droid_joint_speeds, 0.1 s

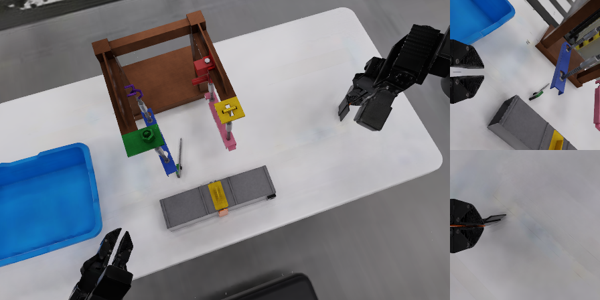R joints -36 -53 34 -75 46 -34 70, 499 -411 122, 21 -4 -98, 72 68 13, 1. L joints -26 78 -75 -134 41 23 35, 358 206 122, 73 -26 -64, -60 -68 -41, 9. Camera 227 17 817, 33 -11 -94, -32 -95 0

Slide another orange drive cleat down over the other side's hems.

[0.01, 0.17, -0.06, 0.00, -0.46, 0.15, 0.30, 1.00, 0.15, -0.46, -0.23, 0.07, -0.59, 0.22, 0.41, 0.91]
